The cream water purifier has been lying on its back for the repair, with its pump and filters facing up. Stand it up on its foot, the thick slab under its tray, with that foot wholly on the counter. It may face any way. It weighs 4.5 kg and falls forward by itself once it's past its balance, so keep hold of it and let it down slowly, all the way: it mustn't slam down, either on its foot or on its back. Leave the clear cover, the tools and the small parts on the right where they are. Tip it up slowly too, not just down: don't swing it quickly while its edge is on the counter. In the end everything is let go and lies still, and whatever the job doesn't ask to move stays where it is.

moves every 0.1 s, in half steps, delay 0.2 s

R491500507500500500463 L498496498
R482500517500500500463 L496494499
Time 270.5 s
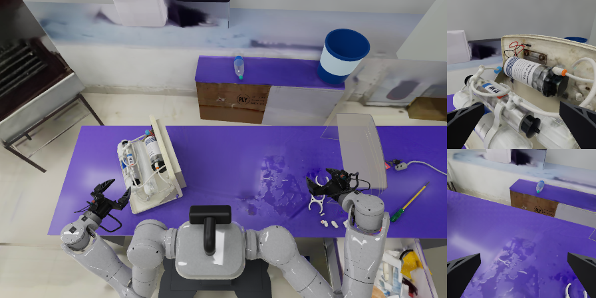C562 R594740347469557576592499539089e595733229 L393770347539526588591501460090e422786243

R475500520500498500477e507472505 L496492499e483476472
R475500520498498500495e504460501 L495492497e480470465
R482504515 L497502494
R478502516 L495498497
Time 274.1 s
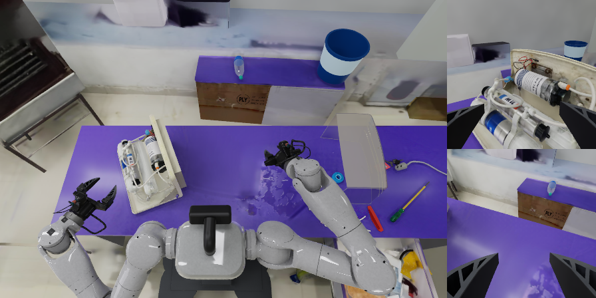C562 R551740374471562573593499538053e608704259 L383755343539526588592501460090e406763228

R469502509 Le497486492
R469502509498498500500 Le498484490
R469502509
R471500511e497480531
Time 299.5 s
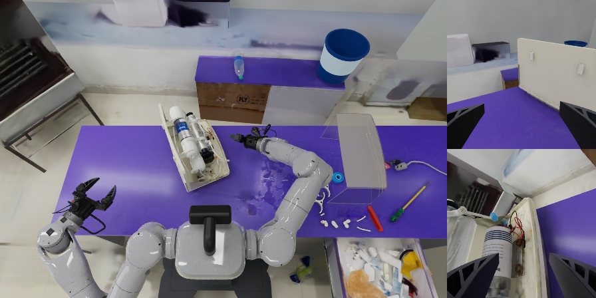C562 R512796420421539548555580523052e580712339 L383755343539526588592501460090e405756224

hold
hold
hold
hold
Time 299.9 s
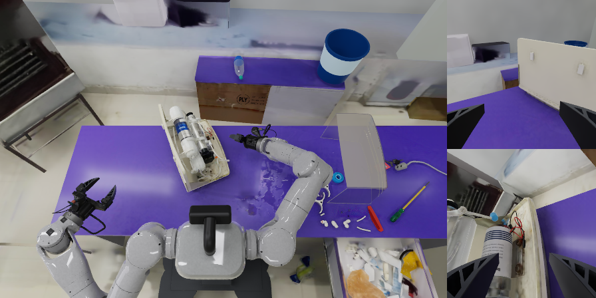C562 R512796420421539548555580523052e580712339 L383755343539526588592501460090e405756224

hold
hold
hold
hold
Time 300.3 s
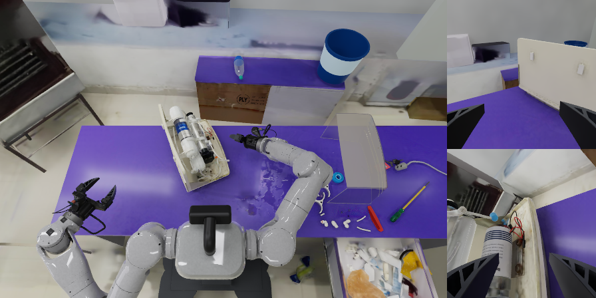C562 R512796420421539548555580523052e580712339 L383755343539526588592501460090e405756224

done
